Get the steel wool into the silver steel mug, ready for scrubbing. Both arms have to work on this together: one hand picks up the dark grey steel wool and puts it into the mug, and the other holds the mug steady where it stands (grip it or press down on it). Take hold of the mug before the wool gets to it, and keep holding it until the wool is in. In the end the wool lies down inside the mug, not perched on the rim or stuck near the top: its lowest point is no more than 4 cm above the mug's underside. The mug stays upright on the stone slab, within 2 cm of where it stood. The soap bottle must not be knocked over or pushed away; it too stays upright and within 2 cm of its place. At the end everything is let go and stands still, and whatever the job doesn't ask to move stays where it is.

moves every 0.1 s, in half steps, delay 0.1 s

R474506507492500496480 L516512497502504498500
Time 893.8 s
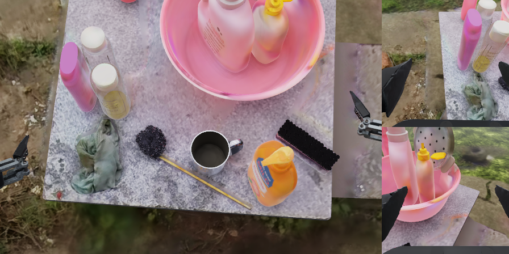C574 R581731338462527588592498540092e615741187 L423729316514558581599498485093e388688166

R449512516482500493480 L532526494506508498500
R409506520479496489485e640410595 L555544485506510496500
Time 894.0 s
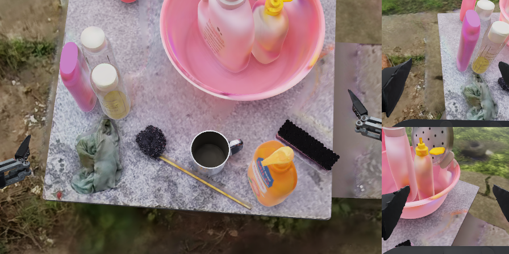C574 R579733339464532588592499539083e618740190 L424730316515556582599498483093e388688166

R393514521475494485495 L567552481508512494500e498472500
R379530512469494482500e653336696 L575554480508514494500e492470510
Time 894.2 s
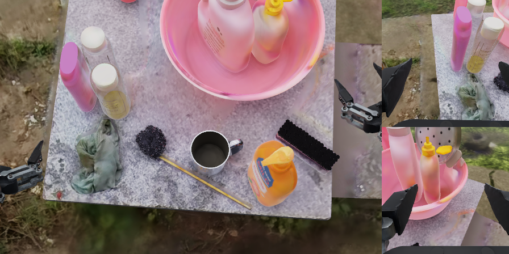C574 R571733342465539585592500538073e631731201 L430734314518553583598498480093e388686165

R379530508469494480500e601342731 L573558480506514494500
R384530502473496481500e525436725 L573554482506512494500
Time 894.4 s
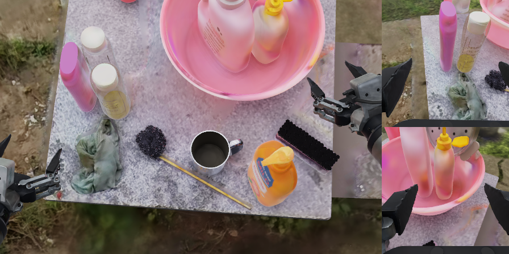C574 R558736343465550580592501540073e644718220 L437739313523549584597497475093e388684166

R392532501475498479500e471488717 L571554481504510496500
R376536496473498483500e443496725 L575550480504512496500
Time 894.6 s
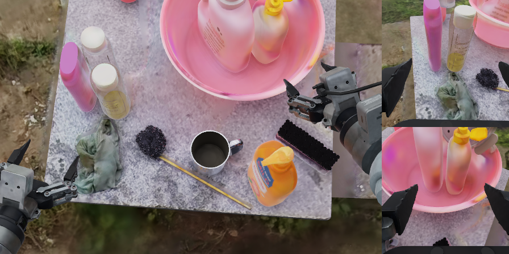C574 R550738344467557575592500540073e647712238 L444744311527546584596497471093e385682170

R364538493473496481500e407520730 L575550480506512496500
R359546485473496477500e375534720 L571552481506510496500
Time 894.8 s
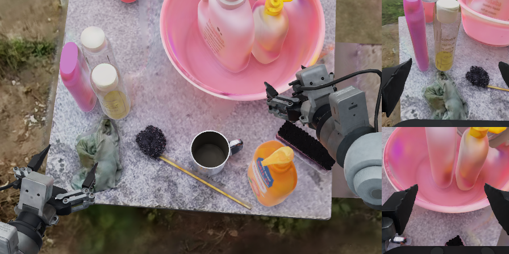C574 R541741343469564570592501539073e641715254 L452749309531543584594497467093e382681177

R361544481477494479500e361530689 L569554479504508496500
R377542478483494487500 L569552479504508496500
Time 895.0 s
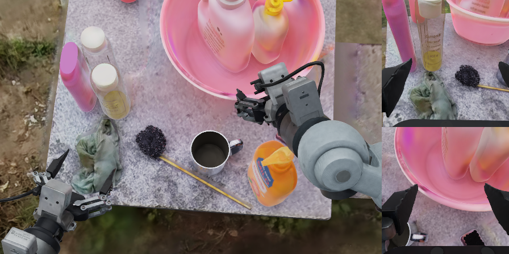C574 R527746341474573563592498540073e630718274 L459753308535540585593497463093e378681187

R401548479483500489500 L571552477504510498500
R409554474483500489500e416404612 L569552477504510498500
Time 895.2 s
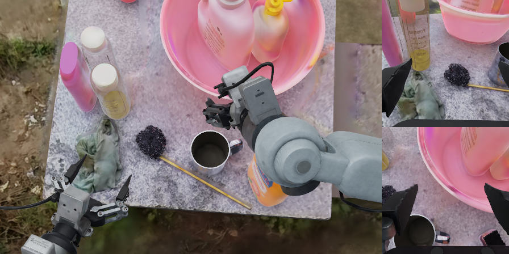C574 R515751338476578558591498541073e618716288 L467758306538538585592497461093e375682200

R419554478487500487500 L569552477504508498500
R423564472485500487500 L569552475504508498500e522542669
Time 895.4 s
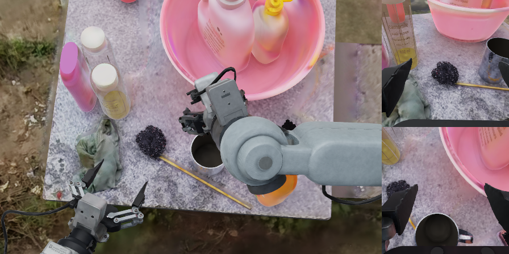C574 R505756335479582553591497541073e609708298 L474762304540535584591497458093e374684217

R423568468485502489500e397468557 L571550473504508498500e536552656
R429572469485504489500e400482543 L569552473504510500500
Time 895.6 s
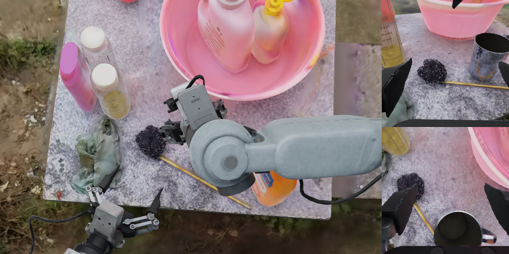C574 R497763331482586547591496541073e599705305 L481767302543533584590497456093e377689233

R434576467485502489500 L569550475506510498500
R445576473487502489500 L561542483508506498500e556568591
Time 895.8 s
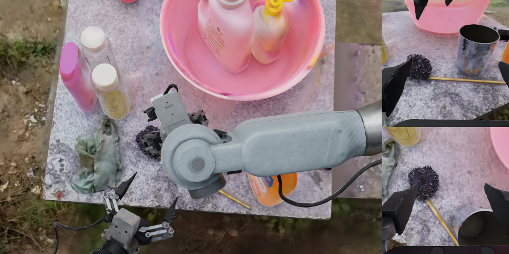C574 R489770328486589543591495540073e589704309 L489772299546531583588498452093e382696245

R457572476486504491500e427502514 L553540485506506498500e567554597
R475560487488504491500e447482513 L543530490506508500500
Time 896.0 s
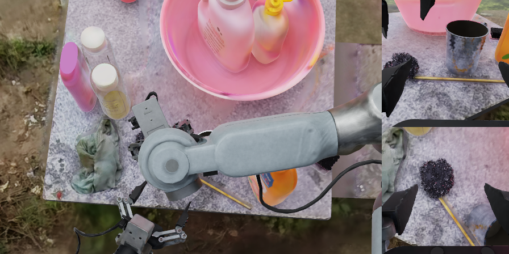C574 R484778324489592538591495540073e581706310 L495775297548528583587498451093e387703254

R486544501492504492500 L530524499506506500500
R494524506496504496500 L514514503
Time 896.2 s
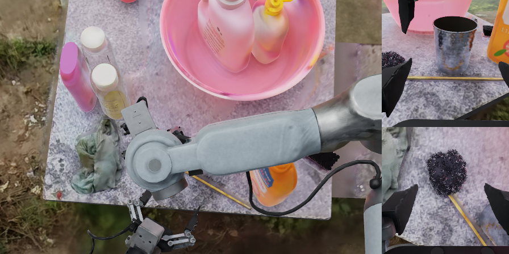C574 R481783323492594534592494539073e576705311 L499778297550526583586499449093e393706261

R498510502e494490504 L504506500
Re498488504
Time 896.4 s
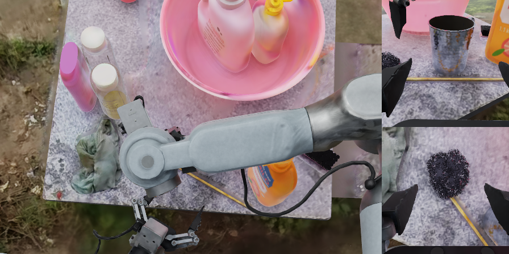C574 R481785323493594533592493538073e574705312 L500779297551525582585500448093e395708263

hold
hold
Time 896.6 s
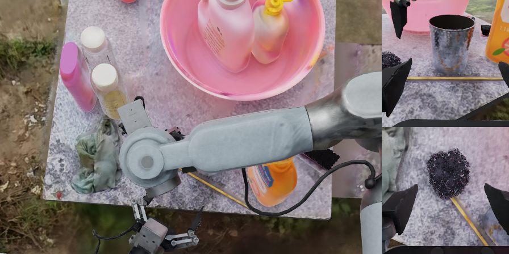C574 R481786323493594533592493538073e574704312 L500779297551525582585500448093e395708263

hold
R498512504492500496500 L515508525
R496526506484500493500 L530516550
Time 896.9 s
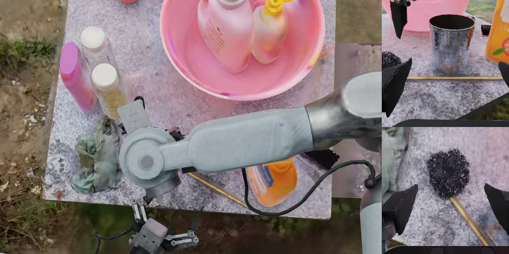C574 R481786323494595532592493539073e573704312 L500780297550526582585499448093e396708264

R493524514484502493500e474470509 L533512556
R497536516492502496500e478472507 L530512552
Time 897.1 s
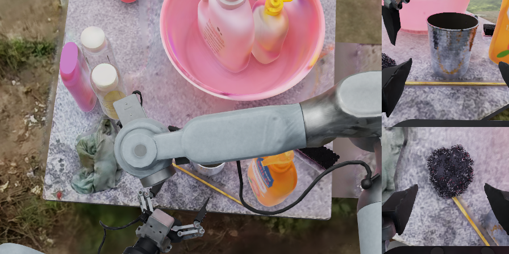C574 R480789323496597526592493539073e571703312 L504782303550526582585499448093e399709268

R501542524 L528512547
R505546512 L526506543
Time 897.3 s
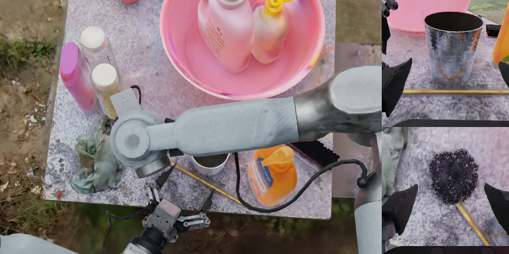C574 R479792325497597524592493539073e569701313 L507783307550526582585499448093e402709271

R502526506 L515502525
R502510502 L511502519
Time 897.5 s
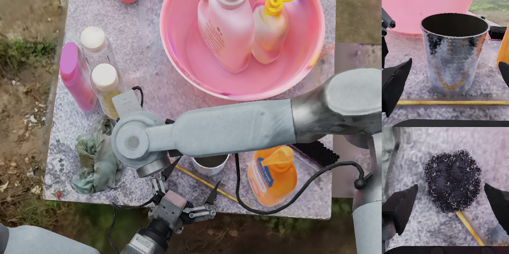C574 R479796326497597524592493539073e568702313 L509784311550526582585500448093e404710273

Re496480504 L511506521e519496519
Re496478506 L513504523e521494521
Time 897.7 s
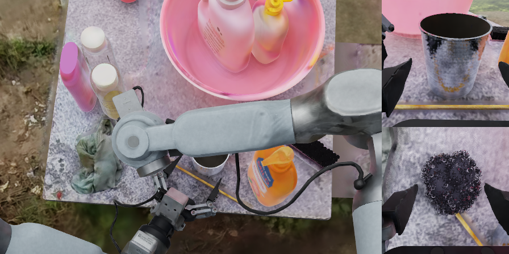C574 R480797326498597524592493539073e568702313 L510785312551526582585499448093e406710274

R502498504 L509504518
L505504514
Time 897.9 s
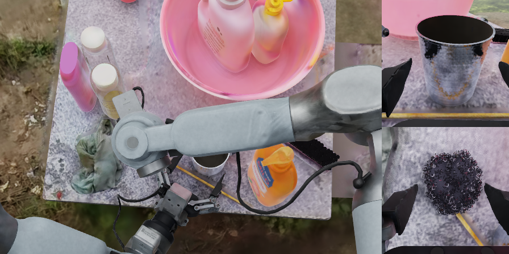C574 R480797326498597524592492539073e567700313 L511785314551525582585499448093e408709276

L507502514
L509500514
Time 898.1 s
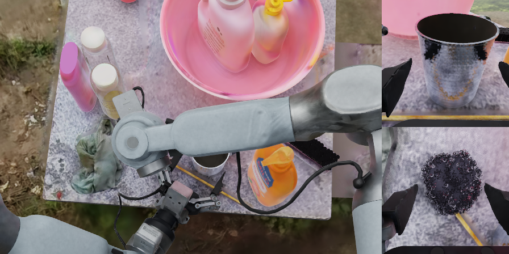C574 R480797326498597524592492539073e567700313 L512786316550526582585500448093e409709277

L509500514
L507500512
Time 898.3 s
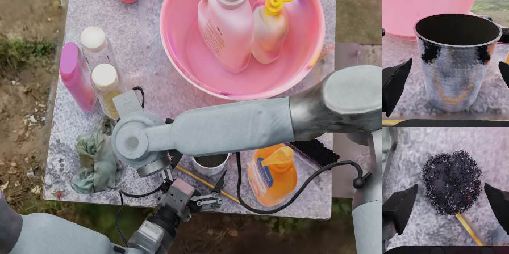C574 R480797326498597524592492539073e567699313 L512786317550526582585500448093e409709278

R500500500500500500460 L504500508500500500460
R500500500500500500460e498490502 L502498504500500500460
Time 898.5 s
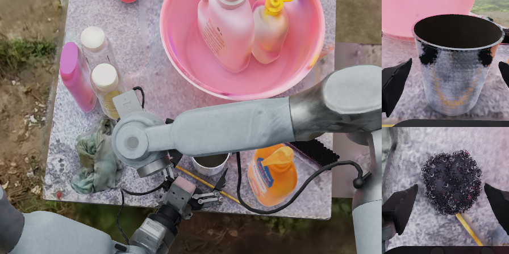C574 R480797326498597524592492539068e567699313 L513786318550526582585500448089e410709278

R500500500500500500460e498490502 L502498502500500500460
R500498502500500500460 L502498502500500500460
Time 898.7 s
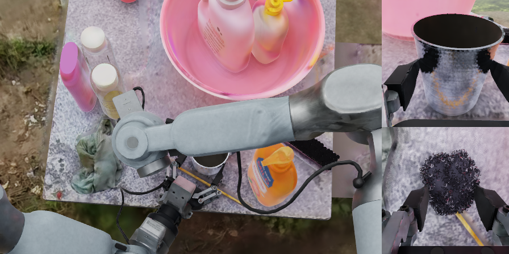C574 R480797326498597524592493539045e567699313 L513786318550526582585500448074e410709278

R500500500500500500460 L502498502500500500460
R500500500500500500460 L502498502500500500460
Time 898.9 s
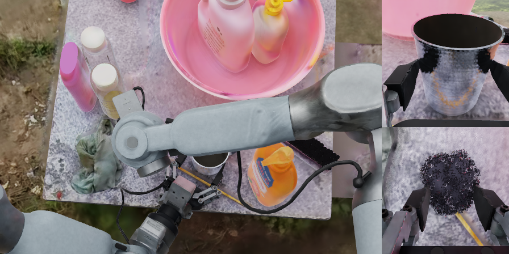C574 R480797326498597524592493539043e567698314 L513786318550526583585500448074e410709278

R500500500500500500460
hold
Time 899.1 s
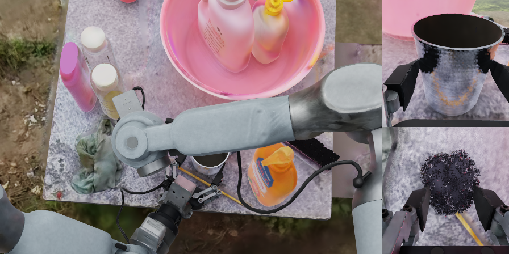C574 R480797326498597524592493539043e567698314 L513786318550526583586500448074e410709278

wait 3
R502484502500490500490
R504468502500480502490
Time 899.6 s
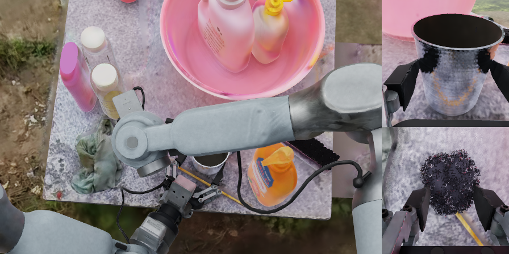C574 R480797326497597524591493540043e568698314 L513786318550526583585500448074e410709278

R511444511500470502490
R515430513500462502490
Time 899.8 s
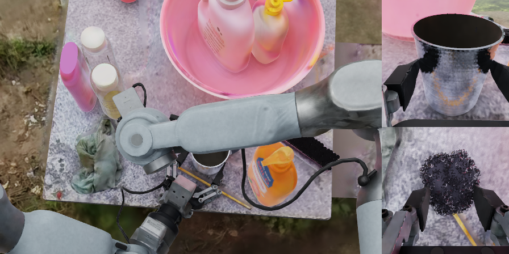C574 R481793326495597523587493549043e570695314 L513786318550526583585500448074e410709278

R517422517502462504490
R521426513500462502490
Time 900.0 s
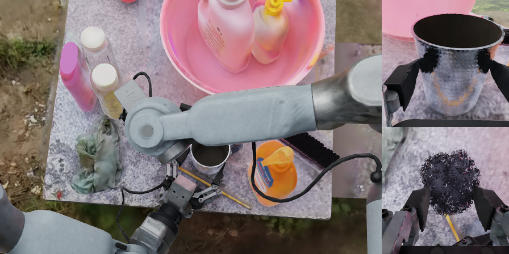C574 R482786328491597522579494561043e575689314 L513786318550526583585500448074e410709278

R528430505498462502490e544398494
R532434504498464502490e513312481
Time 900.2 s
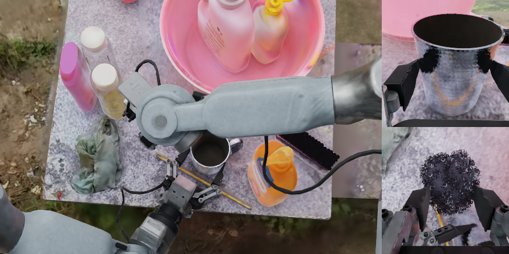C574 R484779328487597519570496572043e580681314 L513786318550526583585500448074e410709278

R548444500500462498490
R560450499502462496490
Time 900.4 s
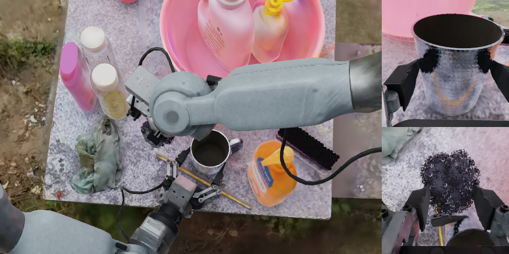C574 R487772327482597515559498581043e582663312 L513786318550526583585500448074e410709278

R567466483500462494490e503368446
R569474475498462496490e515402449
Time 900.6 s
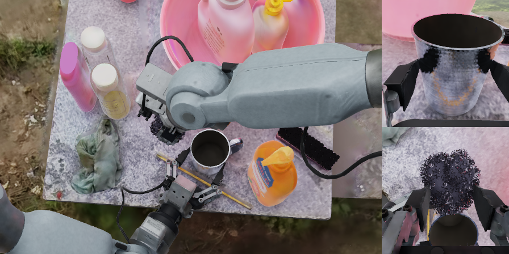C574 R492768327481597513547498588043e582647307 L513786318550526583585500448074e410709278

R574486468496462496490
R578494466496464496490
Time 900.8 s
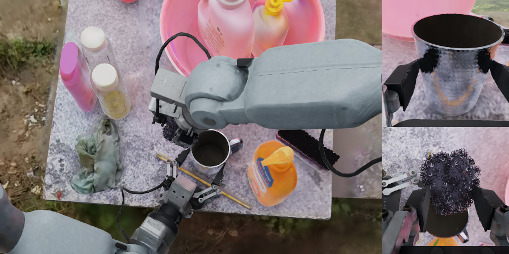C574 R499765324480598509533498594043e584638302 L513786318550526583585500448074e410709278

R564506463494468498490e533474474
R554510469494472498490e509466474
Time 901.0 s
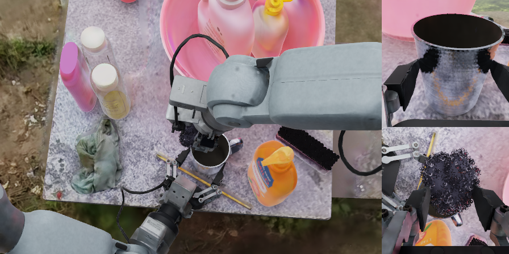C574 R506765321480598505520499598043e589636299 L513786318550526583585500448074e410709278

R541512482498478496490
R527512489498484496490
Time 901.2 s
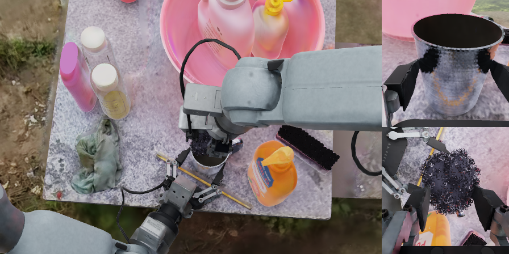C574 R511766318481598502510500600043e590633297 L513786318550526583585500448074e410709278

R512508493498492498490e482484493
R504502498e484484493
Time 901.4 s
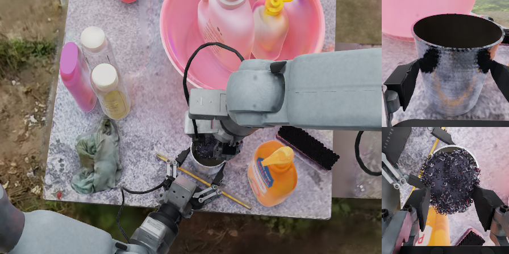C574 R513767317482598500505501600043e590632296 L513786318550526583585500448074e410709278

hold
hold
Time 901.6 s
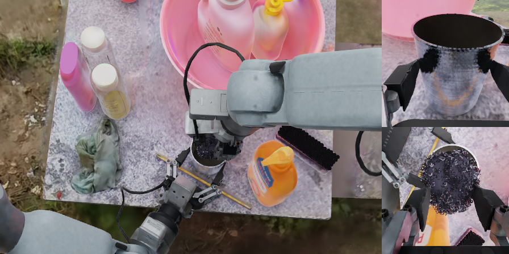C574 R513767317482598500505501600043e588631296 L513786318550526583585500448074e410709278

hold
R498524502
R496544504
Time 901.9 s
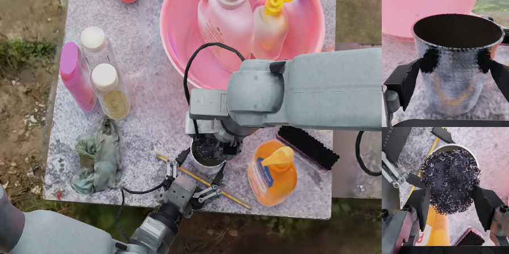C574 R513768317482598500505501600043e588632296 L513786318550526583585500448074e410709278

R496548504
R498526504e458490504
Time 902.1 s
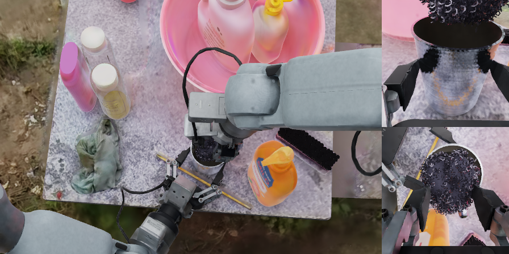C574 R513773317482598500505501600043e586634298 L513786318550526583585500448074e410709278

R498520504e454484500
R500522508
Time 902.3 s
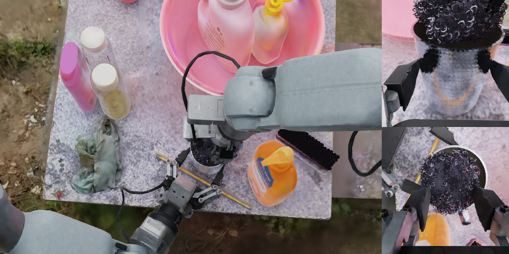C574 R512775317482598499505501600043e582634299 L513786318550526583585500448074e410709278

R498524504
R498518502
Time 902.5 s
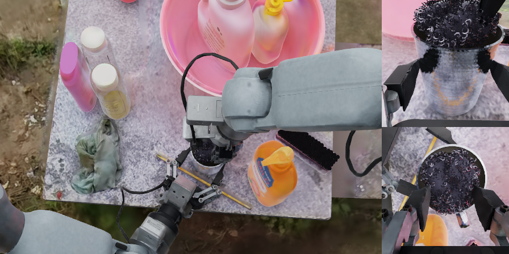C574 R512777318482598500504501600043e580634300 L513786318550526583585500448074e410709278

R498516502
R498516502
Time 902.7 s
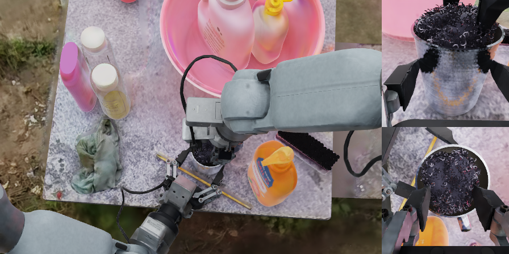C574 R512779318482598500505501600043e579635301 L513786318550526583585500448074e410709278

R496516502e486506505
R496516502e486506505
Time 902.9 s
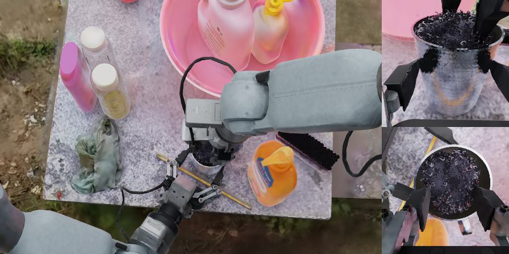C574 R511781318482598500505501600043e578636302 L513786318550526583585500448074e410709278

R498510502
R500504502500500502514
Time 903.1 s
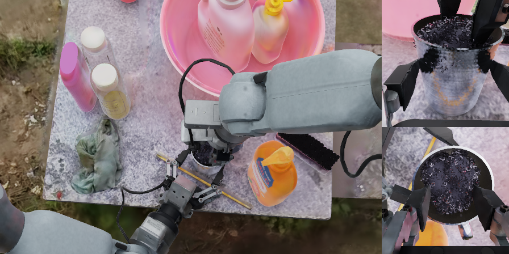C574 R511782318482598500505501600043e577636302 L513786318550526583585500448074e410709278

R500500504500500502514
R500500502500502500512
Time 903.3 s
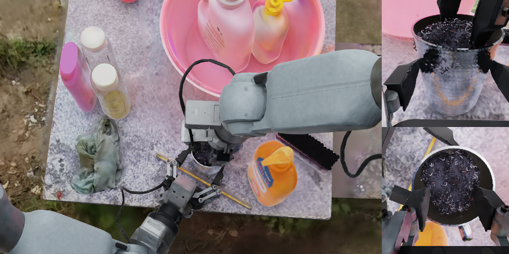C574 R511782318482598500504501600048e577636302 L513786318550526583585500448074e410709278

R500500502500500500505
hold
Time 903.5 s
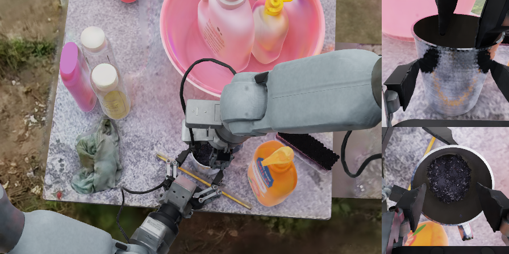C574 R511782318482598500505501600056e577636302 L513786318550526582585500448074e410709278

hold
hold
